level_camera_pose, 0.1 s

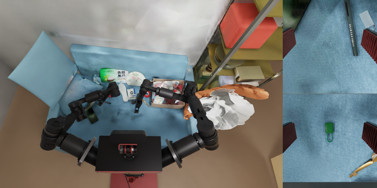R -28 1413 581, -17 98 3, 5 -3 100, 86. L -333 1377 626, -39 92 2, 43 16 89, 86. Camera 1491, 2 89 46, 100 -2 0
R493853395483598503505497600086 L417844407461592502543516589086

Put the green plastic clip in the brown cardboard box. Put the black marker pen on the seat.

L419847410455589508533508594086
